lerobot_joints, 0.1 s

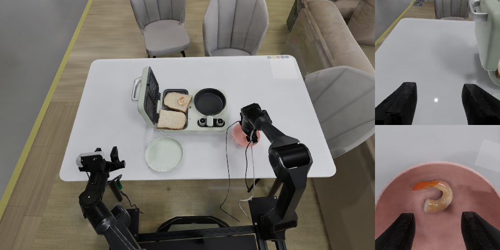R joints 14 110 -77 -12 58 94, 381 -245 62, 9 -16 -98, -96 -27 -4, 43. L joints 48 33 -17 -71 40 82, 226 334 218, 92 9 -37, 10 -100 -1, 43. Camera -84 15 957, 50 2 -87, 1 -100 -2
{"right_j1.pos": 14.5, "right_j2.pos": 110.3, "right_j3.pos": -77.4, "right_j4.pos": -11.7, "right_j5.pos": 57.5, "right_j6.pos": 93.6, "right_grip.pos": 51, "left_j1.pos": 47.8, "left_j2.pos": 32.8, "left_j3.pos": -16.8, "left_j4.pos": -70.5, "left_j5.pos": 40.3, "left_j6.pos": 81.5, "left_grip.pos": 52}

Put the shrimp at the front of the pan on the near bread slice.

{"right_j1.pos": 14.4, "right_j2.pos": 113.0, "right_j3.pos": -75.8, "right_j4.pos": -14.6, "right_j5.pos": 54.0, "right_j6.pos": 95.2, "right_grip.pos": 50, "left_j1.pos": 47.8, "left_j2.pos": 32.8, "left_j3.pos": -16.8, "left_j4.pos": -70.5, "left_j5.pos": 40.3, "left_j6.pos": 81.5, "left_grip.pos": 51}
